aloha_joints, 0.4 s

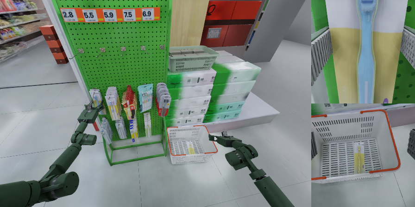R joints 111 -88 72 77 -9 -51 -157, 665 -424 593, 74 -1 -67, -2 -100 0, 85. L joints -119 -100 76 -43 25 -19 -8, 871 454 746, 100 0 0, 0 -100 0, 65. Torso joints 25. Base. Camera 110 2 1343, 77 1 -63, 1 -100 0
[-2.082, -1.739, 1.323, -0.756, 0.428, -0.332, -0.139, 0.77, 1.930, -1.535, 1.265, 1.340, -0.153, -0.888, -2.738, 1.00, 0.025, 0.000, 0.000, 0.000]

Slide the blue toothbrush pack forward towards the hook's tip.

[-2.072, -1.740, 1.329, -0.778, 0.435, -0.321, -0.148, 0.73, 1.930, -1.535, 1.265, 1.340, -0.153, -0.888, -2.738, 1.00, 0.025, 0.000, 0.000, 0.000]
